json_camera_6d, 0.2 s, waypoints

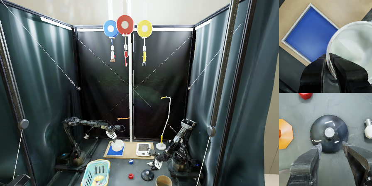R 106 637 1142, -58 72 39, 31 -25 92, 39. L -258 490 1358, 28 82 50, 65 22 -73, 6. Camera 1026, 1 -96 -28
{"right": {"position": [0.106, 0.637, 1.142], "rotation": [-0.755, -0.651, 0.083, 0.314, -0.247, 0.917], "gripper": 0.039}, "left": {"position": [-0.258, 0.490, 1.358], "rotation": [0.708, -0.523, 0.474, 0.650, 0.221, -0.727], "gripper": 0.006}}

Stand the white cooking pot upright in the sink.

{"right": {"position": [0.106, 0.637, 1.142], "rotation": [-0.755, -0.650, 0.083, 0.314, -0.248, 0.916], "gripper": 0.040}, "left": {"position": [-0.277, 0.494, 1.399], "rotation": [0.657, -0.533, 0.533, 0.713, 0.212, -0.668], "gripper": 0.000}}
